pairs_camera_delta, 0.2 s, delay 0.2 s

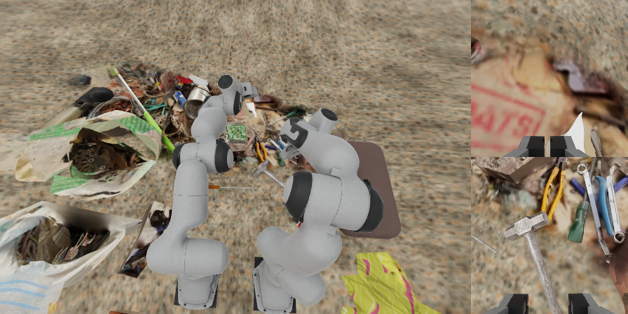R 266 -7 1179, -26 52 81, 84 -29 46, 28. L 31 -312 1430, 27 7 96, 95 -18 -25, 4. Camera 1224, 1 -48 -88

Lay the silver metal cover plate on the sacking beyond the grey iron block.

R: rotation rx=+0.0 ry=-0.2 rz=+0.0 grip=-1 | L: position x=-13 y=+10 z=+50 rotation rx=+2.1 ry=-4.2 rz=+2.2 grip=-4
